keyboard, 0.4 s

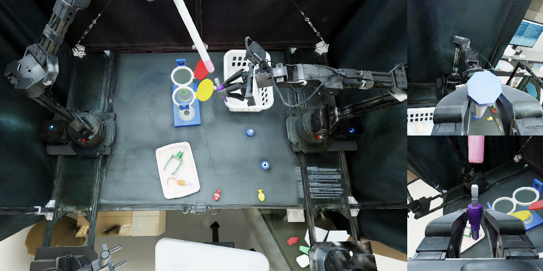R 53 648 340, -92 38 4, 19 37 91, 19. L -53 415 459, 96 3 -29, -27 -33 -91, 14. Camera 1021, 0 96 29, 100 0 0

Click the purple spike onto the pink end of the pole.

R> a6 r12 w6 i1 l1 x19 L> x14
